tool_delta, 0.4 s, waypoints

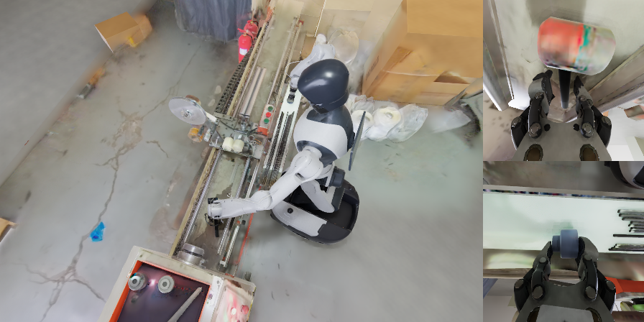R 403 1527 1289, 0 100 0, -24 0 -97, 46. L -177 1623 339, -14 99 0, 98 14 12, 38. Camera 1655, 0 90 43, 100 0 0

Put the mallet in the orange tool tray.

R500500500500500500454 L500502516500500499490
